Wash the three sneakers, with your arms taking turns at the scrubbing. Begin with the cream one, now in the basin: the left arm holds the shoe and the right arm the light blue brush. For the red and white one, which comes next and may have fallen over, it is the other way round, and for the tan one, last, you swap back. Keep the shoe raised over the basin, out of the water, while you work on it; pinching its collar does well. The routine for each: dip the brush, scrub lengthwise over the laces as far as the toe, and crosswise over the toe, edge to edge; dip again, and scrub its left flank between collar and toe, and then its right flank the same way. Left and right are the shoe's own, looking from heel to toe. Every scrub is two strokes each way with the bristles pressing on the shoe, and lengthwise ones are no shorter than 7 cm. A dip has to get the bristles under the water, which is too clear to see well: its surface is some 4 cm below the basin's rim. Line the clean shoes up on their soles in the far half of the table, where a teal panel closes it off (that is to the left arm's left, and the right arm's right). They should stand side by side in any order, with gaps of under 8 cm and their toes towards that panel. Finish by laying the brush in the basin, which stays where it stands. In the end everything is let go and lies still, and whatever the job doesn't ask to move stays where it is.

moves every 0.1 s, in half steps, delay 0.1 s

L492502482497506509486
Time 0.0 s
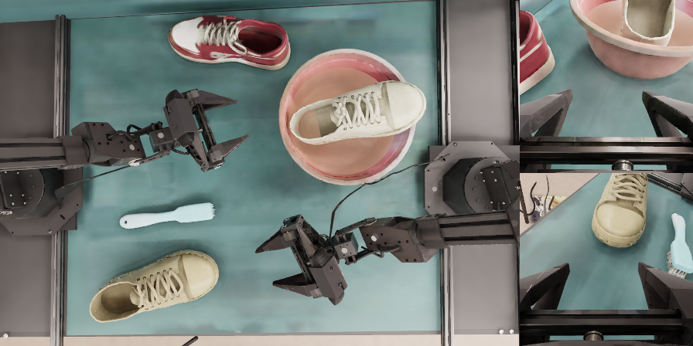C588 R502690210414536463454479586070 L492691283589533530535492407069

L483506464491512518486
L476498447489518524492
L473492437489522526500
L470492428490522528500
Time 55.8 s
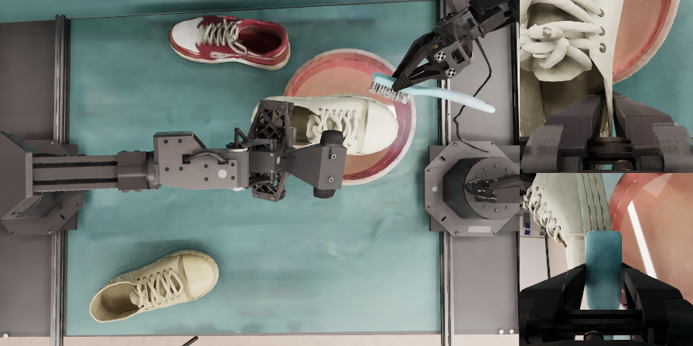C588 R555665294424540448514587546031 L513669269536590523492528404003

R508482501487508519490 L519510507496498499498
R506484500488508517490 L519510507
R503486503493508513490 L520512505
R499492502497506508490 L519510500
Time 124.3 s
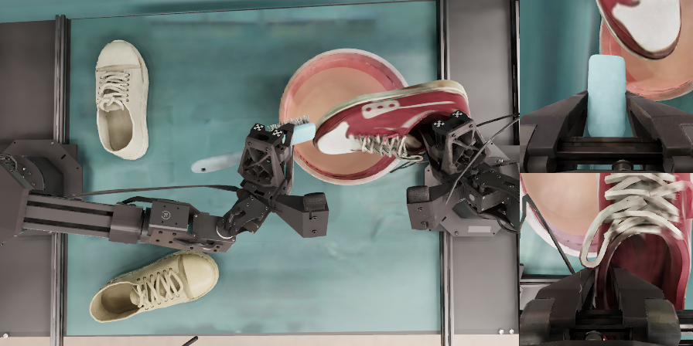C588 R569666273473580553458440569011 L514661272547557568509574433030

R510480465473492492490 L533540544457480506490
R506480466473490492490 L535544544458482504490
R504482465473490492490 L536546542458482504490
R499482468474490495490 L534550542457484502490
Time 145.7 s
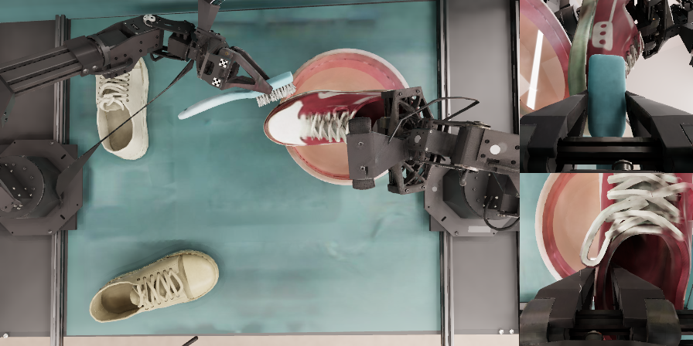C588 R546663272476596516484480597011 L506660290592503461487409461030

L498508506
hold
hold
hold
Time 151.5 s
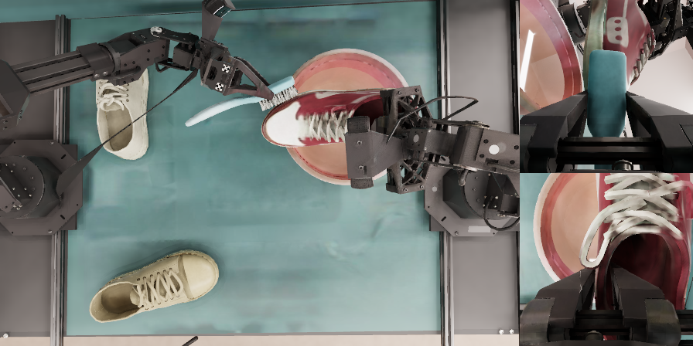C588 R546662272476596516484480597011 L506665289592499462485407468030

L497478516
L497478516
L497476516
L499480510
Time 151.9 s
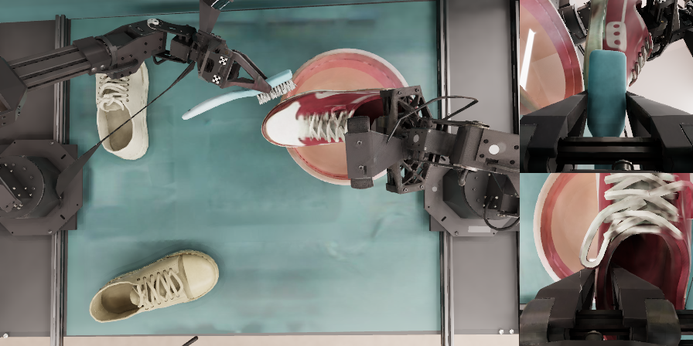C588 R546662272476596516484480597011 L505664292592499461485407467030

L500482506
L502484501
L502482501
L502484501
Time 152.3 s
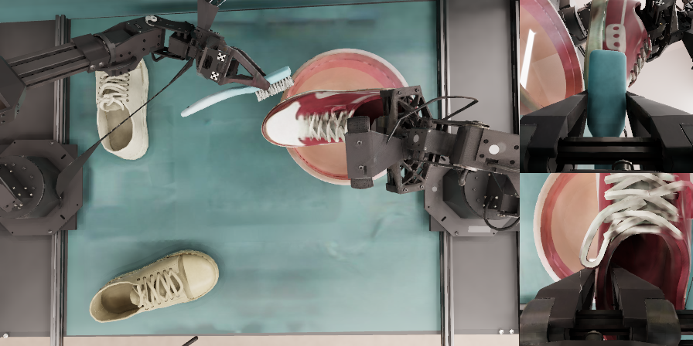C588 R546662272476596516484480597011 L505663293592499461485407467030

L502484501
L502488501
L500492500
L501494498
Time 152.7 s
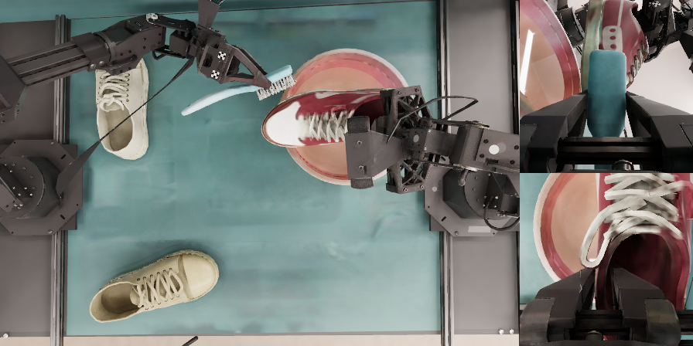C588 R546662272476596516484480597011 L505662293592499460484407467030

L500496500
L501494498
L500494500
L500496500
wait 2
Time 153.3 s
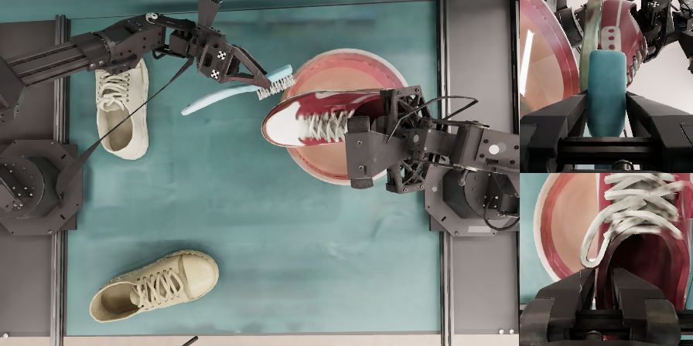C588 R546662272476596516484480597011 L505661293592498460484407467030

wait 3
R506492494497506503490 L484504503500496511490
R512482489496510505490 L469506508503492520490
R514474486497516509490 L454512509506488530490
R512470485497520509490 L446522508508486537490
R507468487498522512490 L446526502509486541490
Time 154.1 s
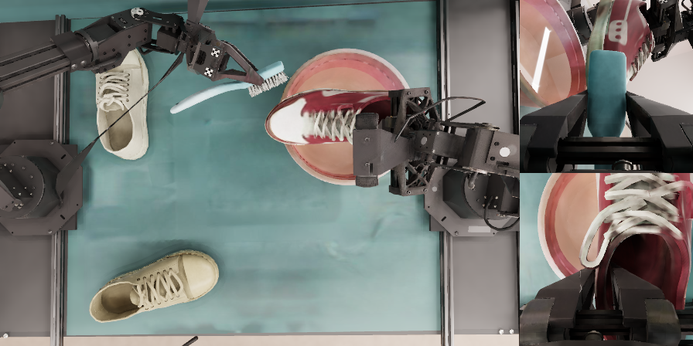C588 R547660271475595516492481598011 L501660294593510465496407463030

R502468494498522512490 L449528495508486543490
R494470500498524512490 L454530486509486541490
R490470505499528510490 L456528480511486542490
R480476510499530510490 L464524470513486541490
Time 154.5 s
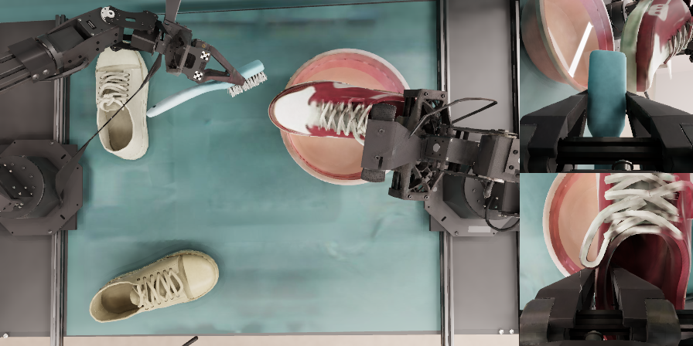C588 R547655270471594519509483598011 L492662294591534474522411460030

R470482513499530510490 L471524462513488541490
R460490518499530508490 L477522456514490537490
R451494519499530508490 L481522457517490536490
R443500522499530508490 L488520457518492532490
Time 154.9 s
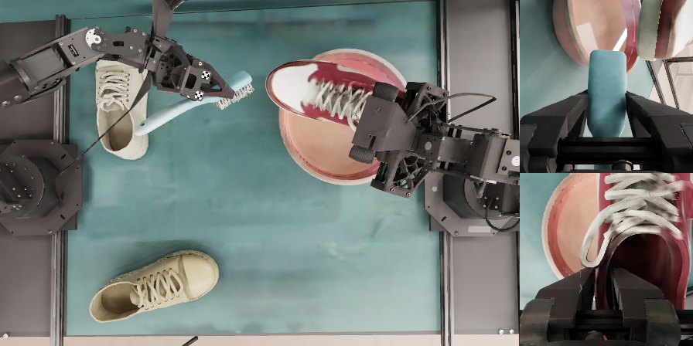C588 R542652273470592524529486594011 L488662288583554485544421457030

R439504523499530508490 L492518457520492528490
R432508525499530508490 L496516458522494527490
R427510525499530508490 L500514458524496523490
R424514528499530510490 L504514459524496521490
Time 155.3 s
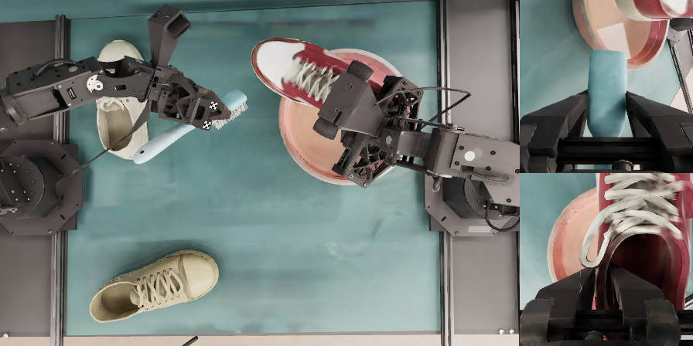C588 R533653276470591527546489588011 L486662281574567494558432454030

R424516528499530510490 L510508461526496518490
R423518530499530510490 L512506460526496516490
R423520530499528510490 L516506461529498515490
R450510522500518506490 L513508475522500510490
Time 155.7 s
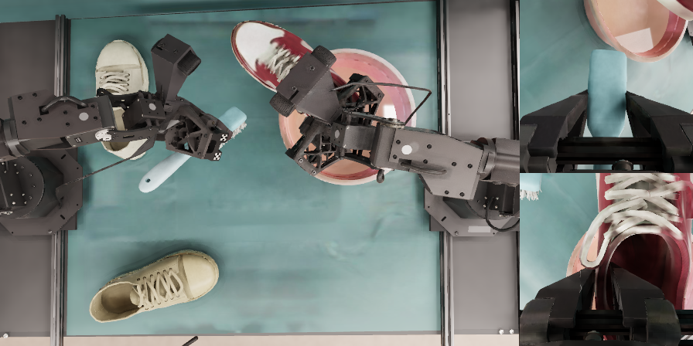C588 R518657280471590531564494577011 L486663272565576507568447450030

R450510522500520506490 L513514475520500509490
R443514524499524508490 L516520474522494510490
R458512521500518506490 L515520476518498509490
R454512522499518508490 L519528464522500510490
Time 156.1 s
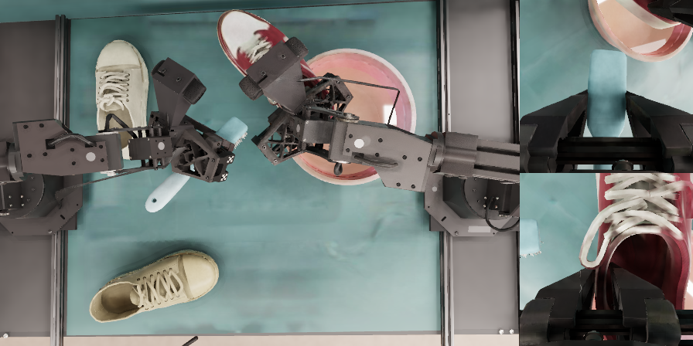C588 R509661283472590533573498569011 L486663268561577516572454448030

R443516522500524511490 L521534465524492511490
R432522523499528510490 L527544459528490512490
R433526521499528510490 L531550454529490513490
R436526518499528510490 L534558459532490511490
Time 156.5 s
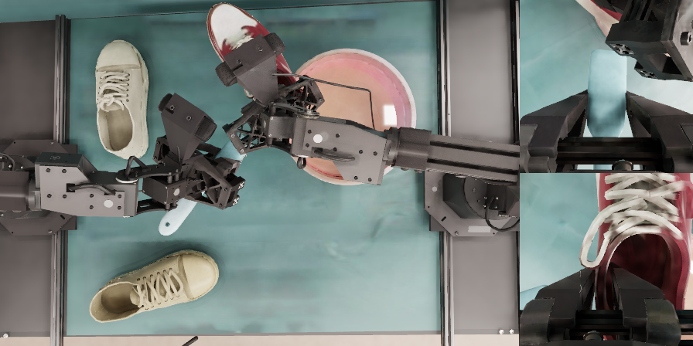C588 R497667286472590535583504556011 L489666261556577530578464449030

R442528513499528510490 L534564463533488510490
R450532510499528508490 L539572467531488507490
R457538506498528506490 L540576470531486507490
R468542501499526504490 L541584474530486506490
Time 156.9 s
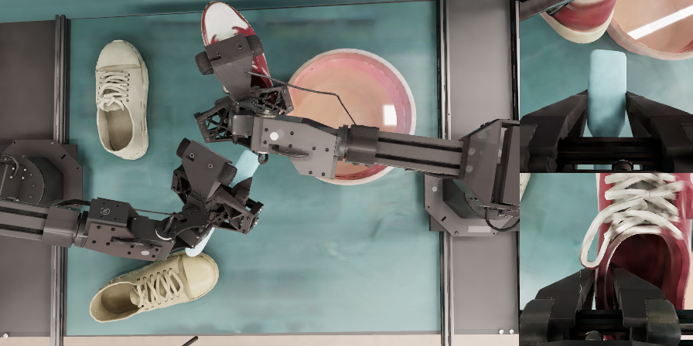C588 R487675288475590537592510538011 L494675255549573547584474453030

R476546496499524502490 L542588477530488504490
R489528496502516501490 L531566485522494504490
R495526496502514501490 L528562487520494503490
R499528497502514501490 L527562489520492503490
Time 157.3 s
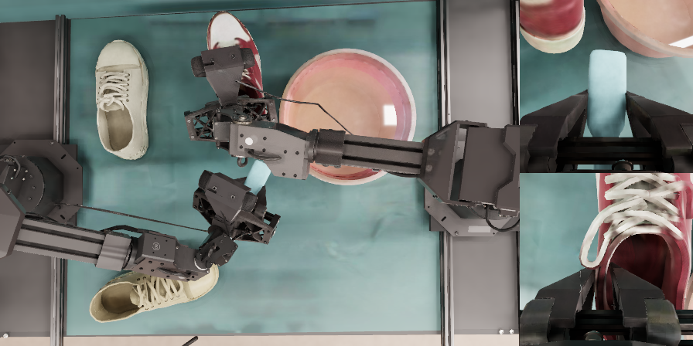C588 R483685288480590538596511524011 L499686252543567560589481459030

R501530498502514501490 L526564488520494505490
R501512498502508501490 L519548488516498503490
R503508497502506501490 L516540491514498503490
R504510495502506501490 L515538493512498502490
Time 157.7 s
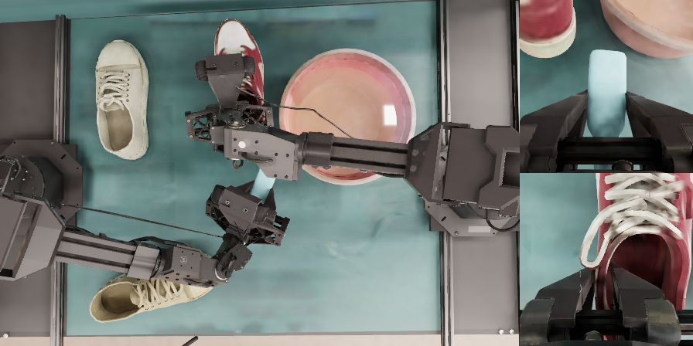C588 R483692287484591538598511516011 L503693251539563568591484463030

R505510498504506501490 L513538492512500502490
R505508498503504499490 L511536493512500502490
R508508496503504497490 L509532493512502502490
R510504497 L509532493509502503490
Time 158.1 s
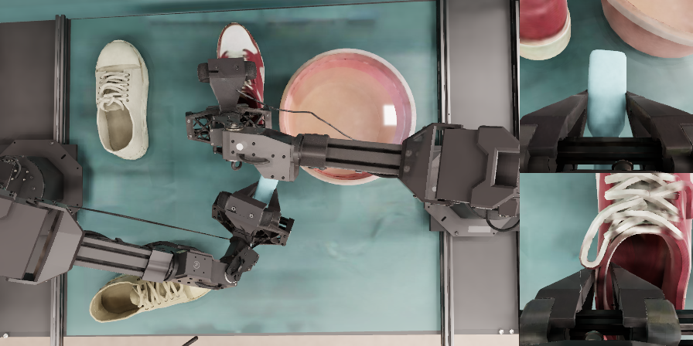C588 R483696287485591539599511512011 L505697250537560571592485465030

R509502499503504499490 L509530493509502503490
R507500498 L509528493510500501490
R508502496503502499490 L507526492510502501490
R507498498 L504522495508504503490
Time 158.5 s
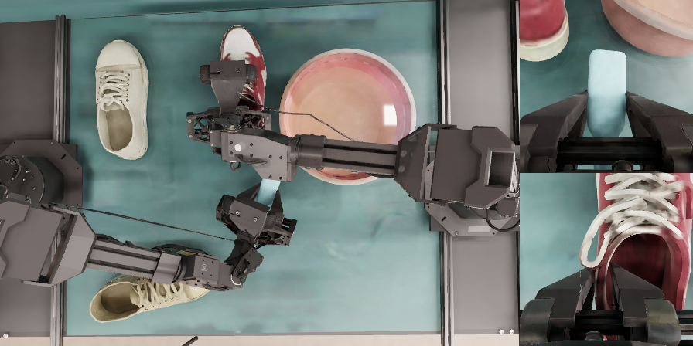C588 R483698287486591539599511509011 L506700250535558573593486466030

R507492498 L503516497506504502490
R507490498 L503514497506504502490
R507488498 L501514496506504502490
R507488498 L501516496505504504490
R507490498 L501514496505504504490
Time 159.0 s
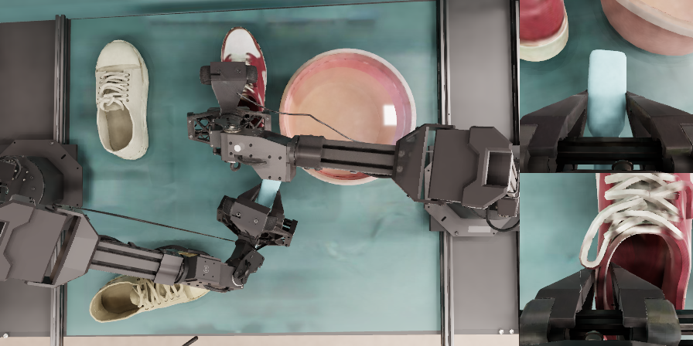C588 R483699287487591539599510509011 L506701250535557574593486466030

R504488499 L501510498506504502490
R502486501 L501506498
R500484500 L498504499
R498484499 L498504499
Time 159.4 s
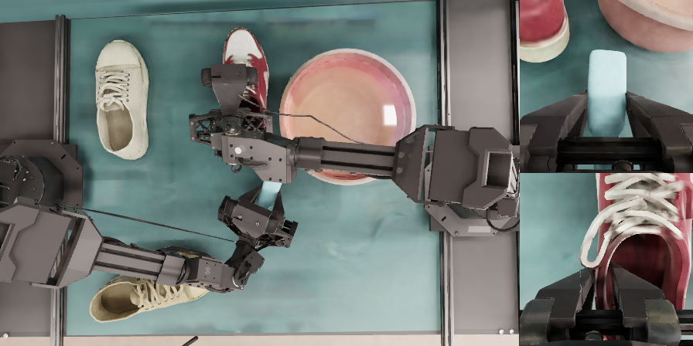C588 R484699286488591540599509509011 L507702249536556574593487464030

R499488502 L497504501
R500492500 L497504501
R500498500
hold
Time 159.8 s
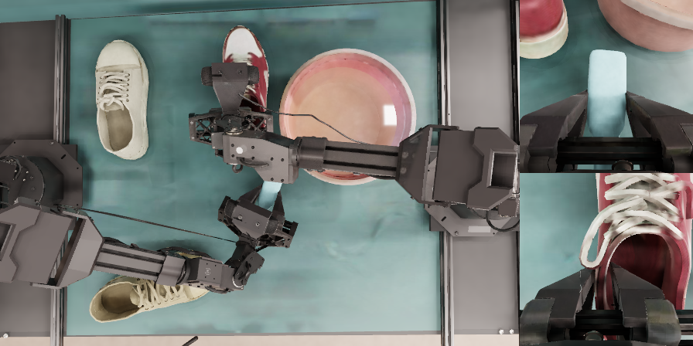C588 R484698286487591540599510509011 L507702249536556575593487464030

hold
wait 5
R498508499 L500510500497498501490
R496516499498500499490 L501516498
R496522499497500497490 L501520498
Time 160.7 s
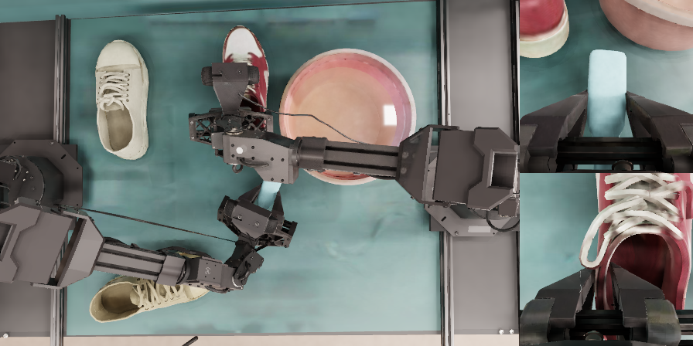C588 R484698286487591540599510509011 L506703249536556575593488464030

R497524497 L501516498496498501490
R498528499 L503514499
R499536502 L502516501
R498536499 L502514501
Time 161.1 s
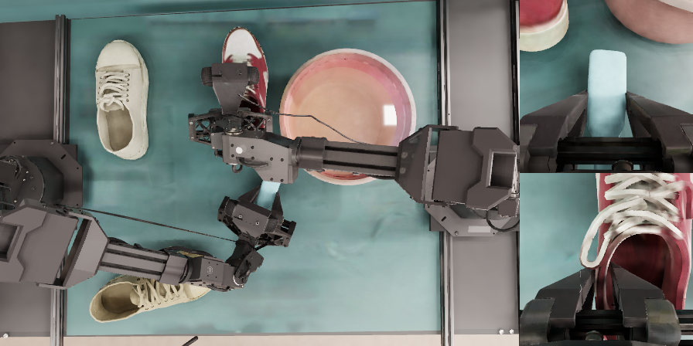C588 R484698286487591539599510509011 L506706249535557574593488465030

R500536500 L501512503
R502534501 L503510503
R504532501 L503506503
R504528499 L503502503
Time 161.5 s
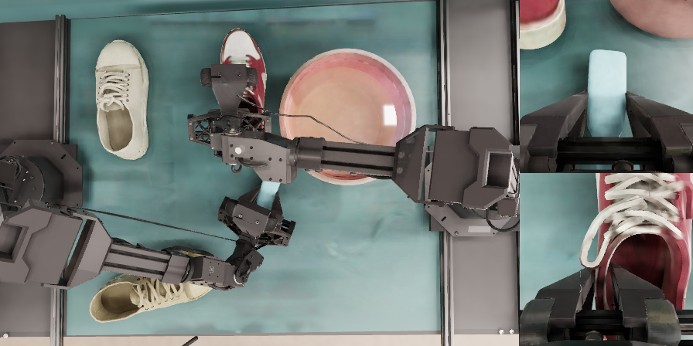C588 R483700286486591539599511509011 L506708249535558574593488465030

R504528501 L503498503
R506528502498500493490 L503498503
R506528502 L503498503
R506520502
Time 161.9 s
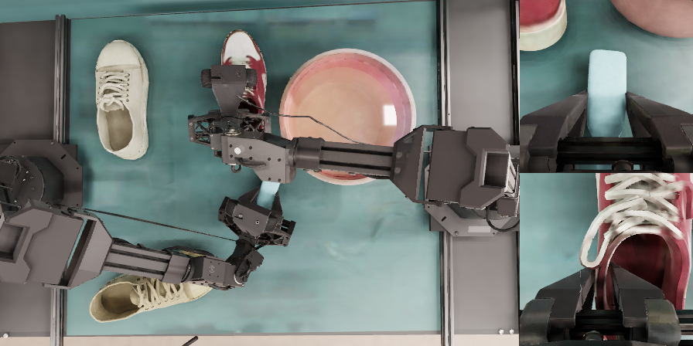C588 R483702286487591539599510509011 L506709249535558574593488465030

R501510503
R499504502
hold
hold
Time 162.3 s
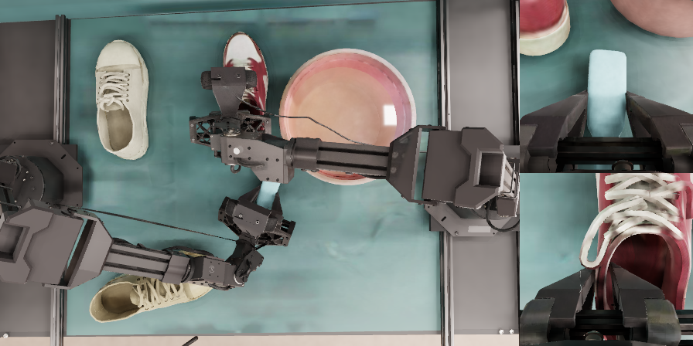C588 R484703286489592538599509509011 L506709249535558574593488465030

hold
R499500502500500500521 L502498501501500498524
R498500499499500502521 L502498501501500498524
R500500500499500502516 L502498501500500500519
hold
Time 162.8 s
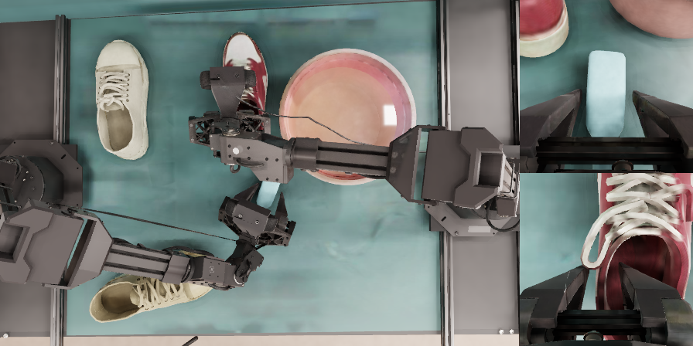C588 R483703286488592538599509509030 L506708249535557574593487465050

hold
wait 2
R506492496 L499488497
R506478489 L498476495
R509458482 L495450490
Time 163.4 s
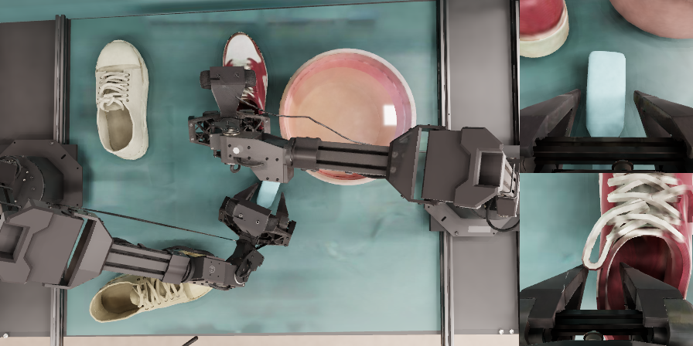C588 R483703286488592538599509509031 L506708249535558574593488465052

R507436475 L495426483
R506418464 L487414472496504499481
R503408455 L476416455496512501481
R503414455503500503525 L461430442494518506489
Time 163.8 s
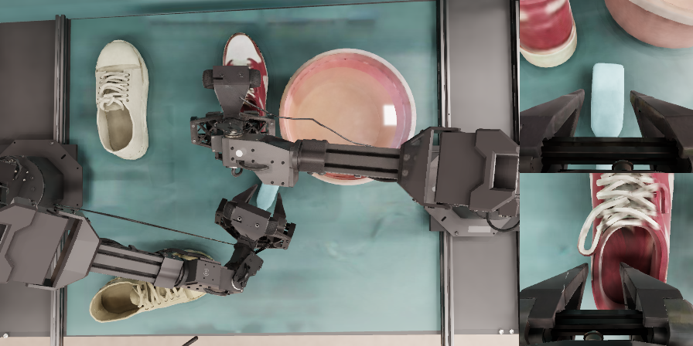C588 R486695283491592538600507507031 L505700247534558574593490465040

R503426455506502502525 L448442437492520510500
R502448465506502502513 L457462453495514507500
R503460467506504502500 L454468456495516509500
R507466469508506501500 L447472453494520511500
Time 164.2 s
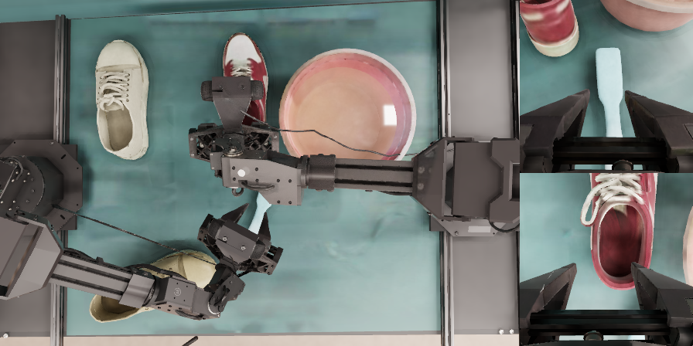C588 R488686277493591540600505506055 L498691238538563568590493456034

R506470470508506501500 L447472451492518510500
R505472468510506501500 L443474446492520510500
R508478467510508501500 L439480444492522512500
R510480467510508501500 L438480446492522510500
